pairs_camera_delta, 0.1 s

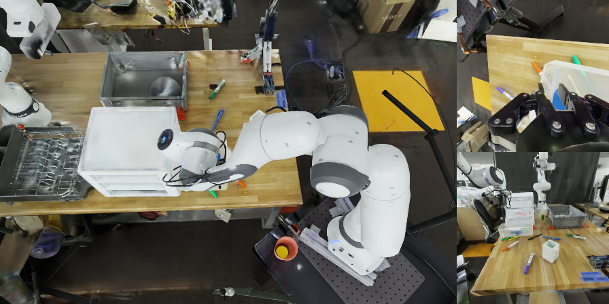R -37 83 1149, 43 37 82, -90 27 35, 32. Camera 1229, 1 -44 -90

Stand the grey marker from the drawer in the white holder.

position x=-1 y=+1 z=+4 rotation rx=+0.4 ry=+0.4 rz=-0.2
